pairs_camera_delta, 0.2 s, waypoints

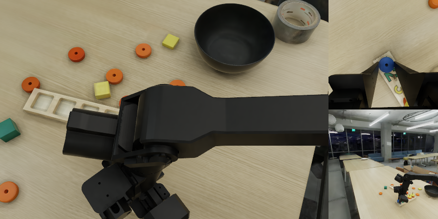R -57 145 500, -24 59 77, -61 -71 36, 33. Camera 549, -1 -45 -89

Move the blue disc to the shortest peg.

position x=+1 y=+2 z=+5 rotation rx=+0.0 ry=+0.0 rz=+0.1 grip=-6
